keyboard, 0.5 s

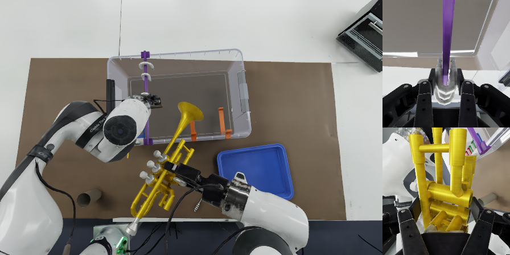R -55 524 -54, -89 33 33, 17 89 -42, 76. L -176 693 213, -7 87 49, -100 -2 -9, 35. Camera 891, 1 99 13, 100 -1 0

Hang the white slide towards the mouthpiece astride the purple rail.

R> x40 L> f12 x35
